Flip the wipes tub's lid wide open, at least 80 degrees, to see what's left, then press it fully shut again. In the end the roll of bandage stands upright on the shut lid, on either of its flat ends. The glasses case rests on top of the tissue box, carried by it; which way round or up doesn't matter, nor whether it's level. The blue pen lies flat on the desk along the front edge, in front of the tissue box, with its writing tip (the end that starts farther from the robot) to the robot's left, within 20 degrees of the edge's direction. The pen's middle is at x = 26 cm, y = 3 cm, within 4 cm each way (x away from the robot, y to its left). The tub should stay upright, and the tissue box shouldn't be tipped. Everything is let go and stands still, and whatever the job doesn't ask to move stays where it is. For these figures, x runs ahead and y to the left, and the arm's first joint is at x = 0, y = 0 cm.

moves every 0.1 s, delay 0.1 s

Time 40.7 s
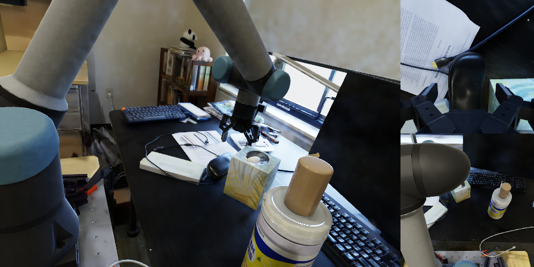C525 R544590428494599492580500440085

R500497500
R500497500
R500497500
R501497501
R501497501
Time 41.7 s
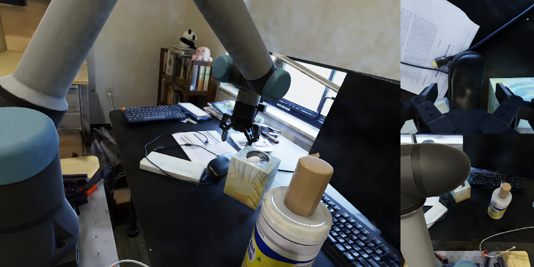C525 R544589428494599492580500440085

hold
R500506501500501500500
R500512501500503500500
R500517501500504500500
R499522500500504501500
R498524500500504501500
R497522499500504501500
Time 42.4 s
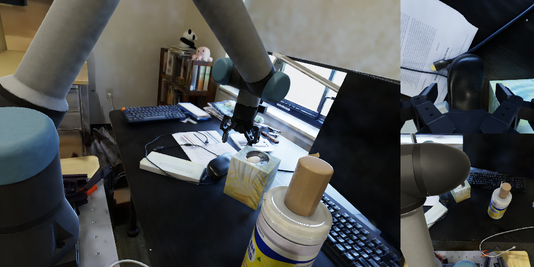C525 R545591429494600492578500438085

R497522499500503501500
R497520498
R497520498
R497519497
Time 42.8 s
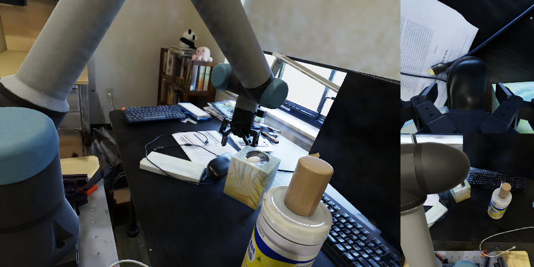C525 R545595429494600493577500436085

R497518497
R497517497
R497515497
R496514497
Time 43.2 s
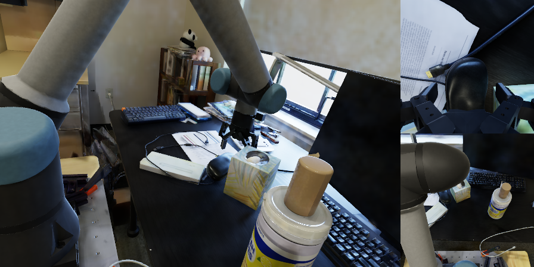C525 R545598429494600493577500436085

R496513497
R496513497
R497512497
R497512497
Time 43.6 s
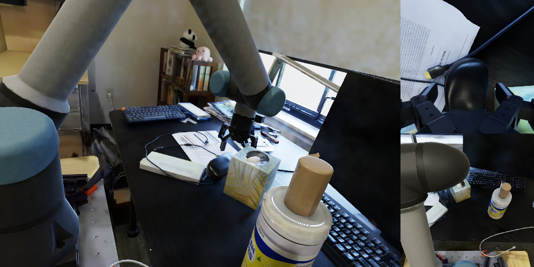C525 R544600429494600493577500436085

R497511497
R497511497
R497511497
R497510498
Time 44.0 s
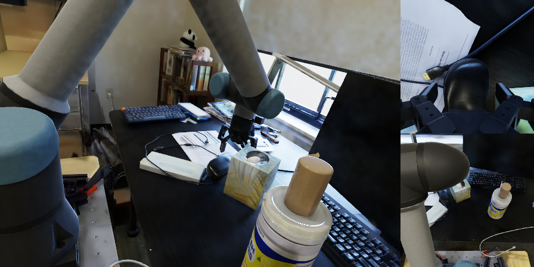C525 R544601429494600493577500436085

R497510498
R497510498
R497510497
R496510497
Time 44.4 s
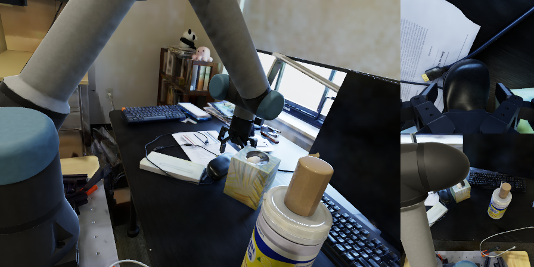C525 R544602429494600493577500436085

R496510497
R496510497
R497510497
R497509498
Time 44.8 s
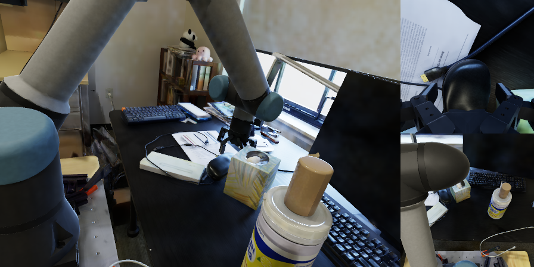C525 R544603428494600493577500436085

R497508498
R497507498
R497507498
R497506498
R497506498
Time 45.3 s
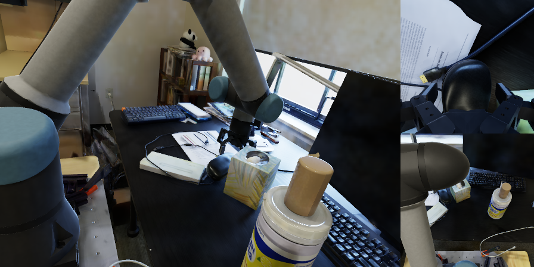C525 R544604428494600493577500436085

R498504498
R499503499
hold
hold
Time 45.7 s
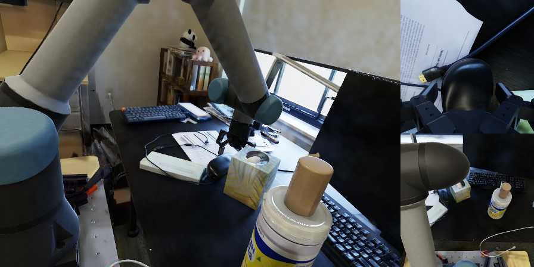C525 R543605428493599492576500436085

hold
hold
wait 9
R500499500500500500460
R500499500500500500460
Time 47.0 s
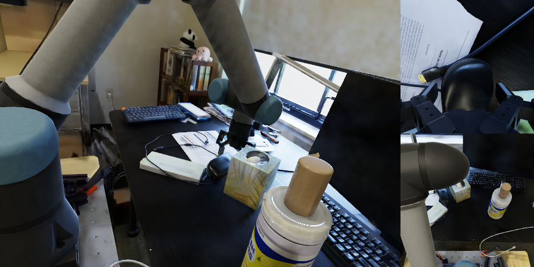C525 R543605428493599492576501435085

R500499500500500500460
hold
R500499500500500500460
R500499500500500500460
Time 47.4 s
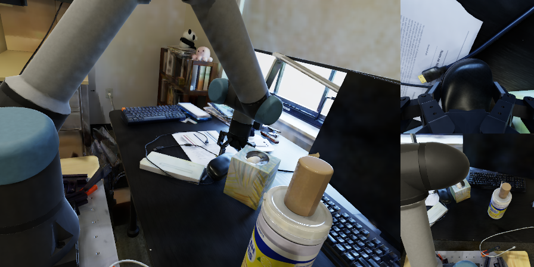C525 R543605428493599492576501435072

R500499500500500500460
R500499500500500500460
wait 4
R499487502
R498473504
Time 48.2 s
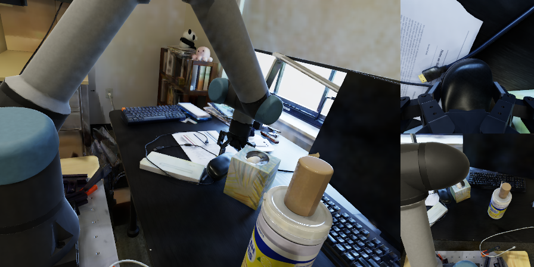C525 R543605428493599492576501435072

R496452506
R495435508
R494423509
R493415509
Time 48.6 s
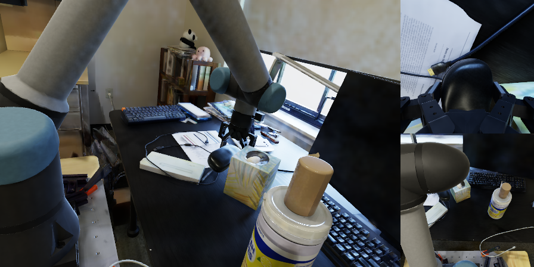C525 R543595429493599492576500435072

R493411509
R493409510
R494431508
R495453505
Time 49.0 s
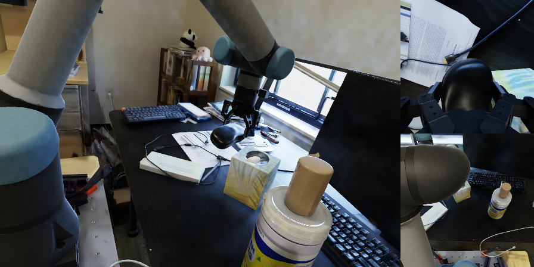C525 R542574431493599492576500435072

R496473503
R497487502
R498494502
R498498502
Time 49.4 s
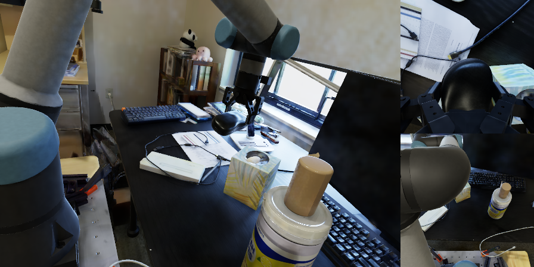C525 R541566432493599492576500435072

R499499502
hold
hold
hold
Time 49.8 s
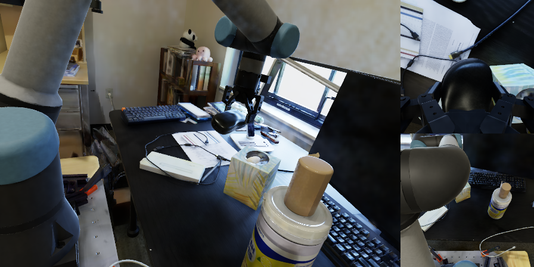C525 R541565432493599492576500435072

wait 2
R504502494
R507502489
R510502484
R511502480
R513501478
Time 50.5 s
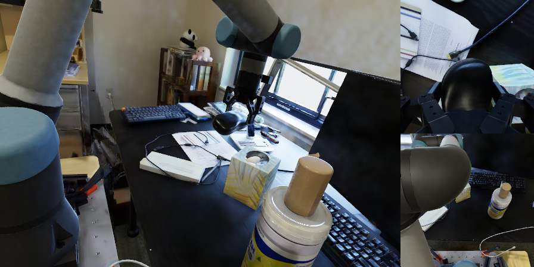C525 R542565431493599493576501435072

R510501482
R511501481
R511501481
R512501479
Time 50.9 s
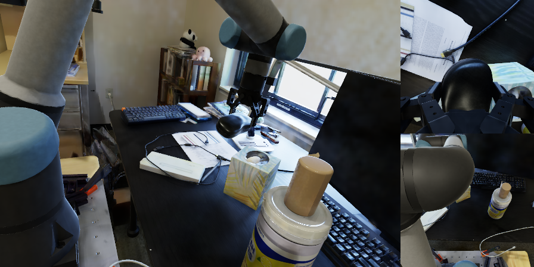C525 R545565427493599493576501436072

R513501478
R513501477
R510501481
R510501481
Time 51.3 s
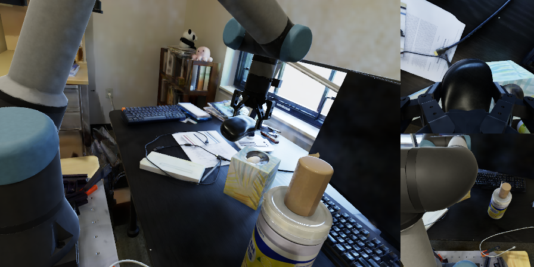C525 R547565423493599493576501436072

R511501480
R512501479
R513501478
R513501477
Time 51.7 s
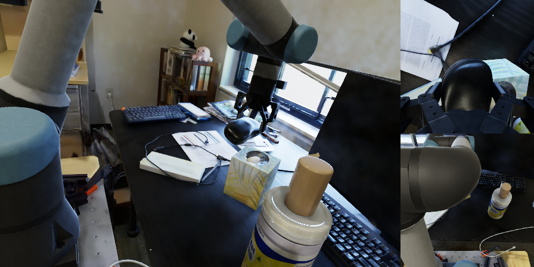C525 R550565418493599493576501436072

R510501481
R510501481
R511501480
R512501479
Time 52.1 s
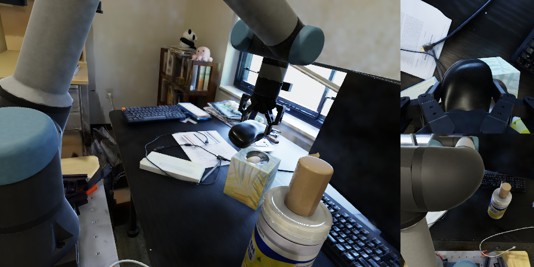C525 R553565414493599493576501436072

R512501479
R511501479
R510501481
R509503482
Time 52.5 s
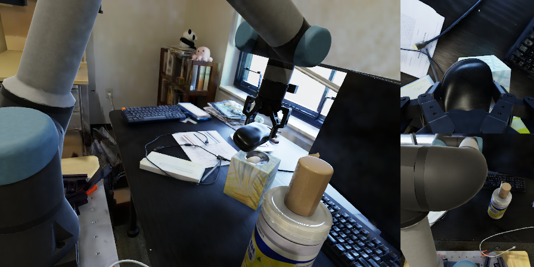C525 R556566409493599493576501436072

R508505484
R507506486
R507507487
R506507488
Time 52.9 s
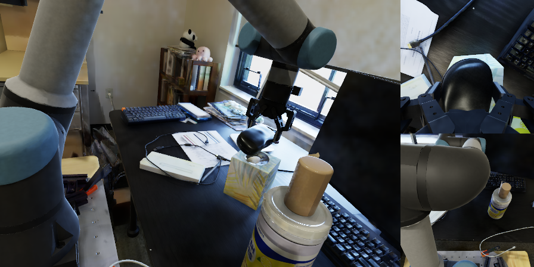C525 R558566406493599493576501436072

R505507489
R504508490
R504508491
R503508492
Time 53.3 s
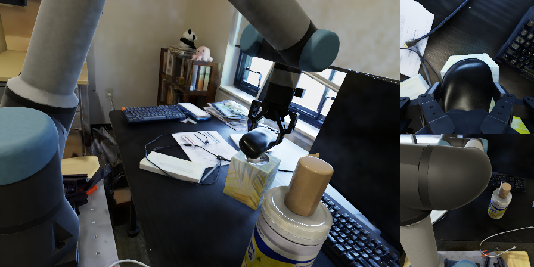C525 R559567404494600493576500436072

R502509493
R501509494
R501509495
R500510495
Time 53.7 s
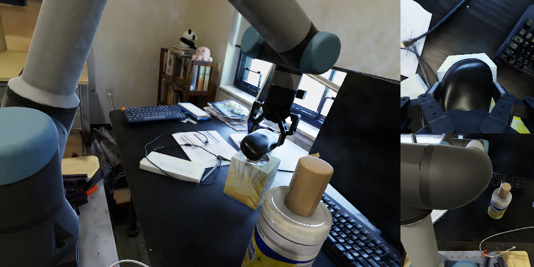C525 R560568403494600493576500436072

R500509496
R500509496
R500509496
R500509496
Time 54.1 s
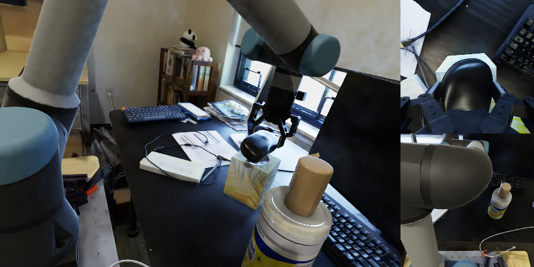C525 R560569403494600493576500436072

R500509496
R500509496
R500509496
R500509496
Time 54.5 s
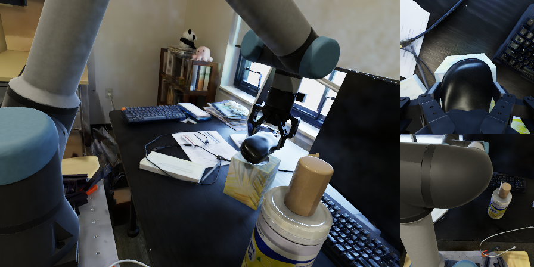C525 R561570402494600493576500436072

R500509496
R500509496
R500508497
R500507497
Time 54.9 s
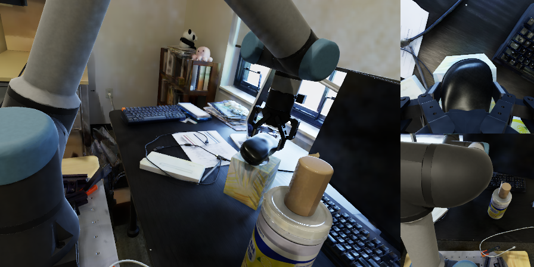C525 R561571402494600493576500436072

R499506497
R499506497
R499505497
R499505497
R500504498
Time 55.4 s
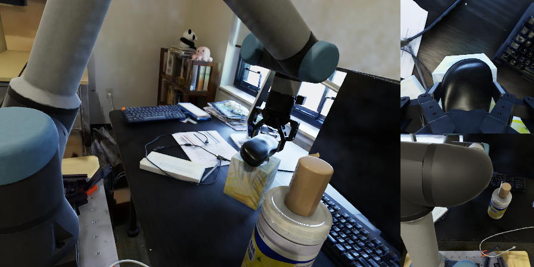C525 R561572402493600493576500435072

R500502499
hold
hold
hold
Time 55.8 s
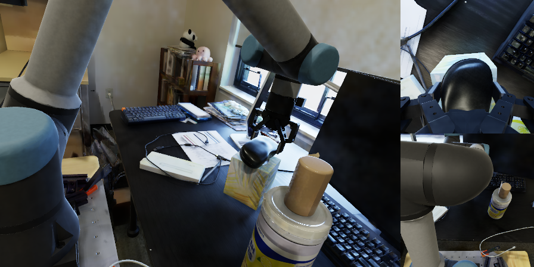C525 R561573401493599492576501435072

hold
R500499500500500500514
R500499500500500500513
R500499500500500500513
R500499500500500500513
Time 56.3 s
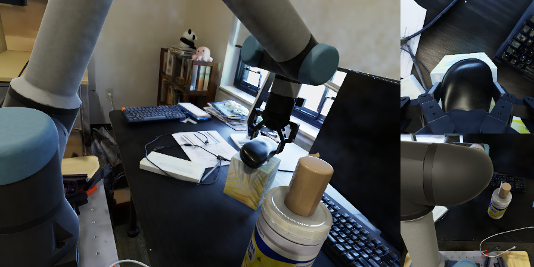C525 R561573401493599492576501435072

R500499500500500500512
hold
hold
hold
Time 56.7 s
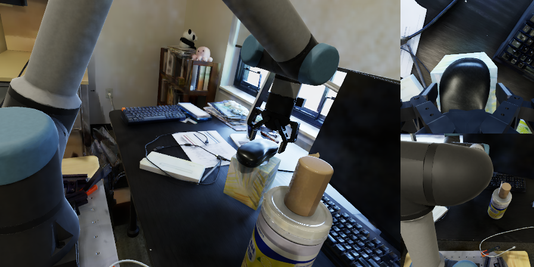C525 R560573401492599492576501435085

hold
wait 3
R501478503
R502456505
R491442512501497499500
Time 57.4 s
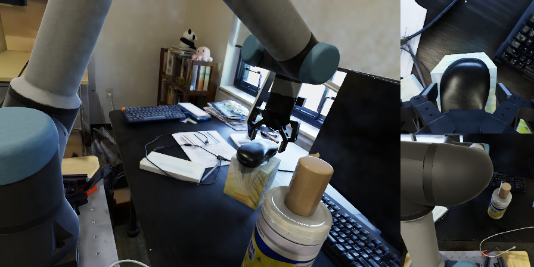C525 R561571401492599492576501435085

R480435519503493498500
R465437527505489497500
R453440534506486496500
R444444538507484495500
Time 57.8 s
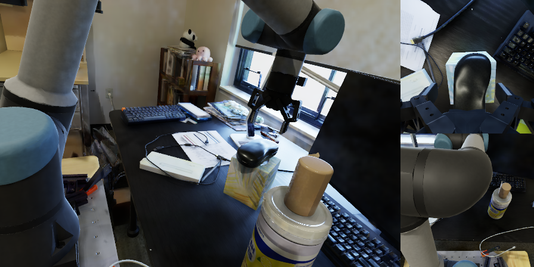C525 R557557405494600494579501439085

R439447541507484495500
R451461531505487496500
R465474522504491498500
R479486512502495499500
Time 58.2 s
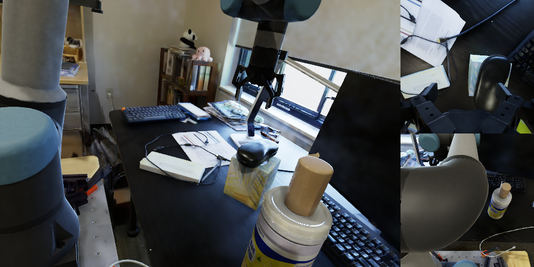C525 R546545413499600498586500448085

R488494506501497500460
R493498503500499500460
R495500502500499500460
R497501501
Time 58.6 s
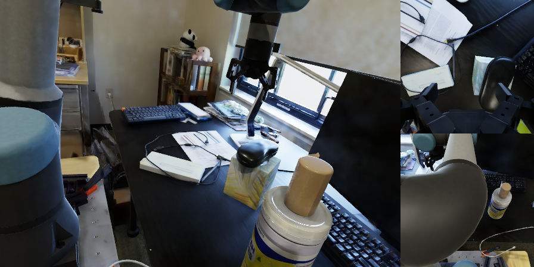C525 R541541416500600500588500452079

R498501500500500500471
R500501500500500500486
hold
hold
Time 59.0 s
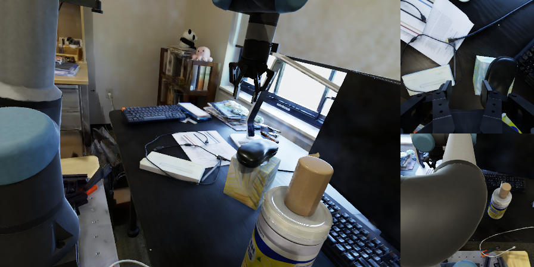C525 R541541416500600500588500452045

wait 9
R500509501
R500530506
R498560511
R492592515
R483618516
R483598512
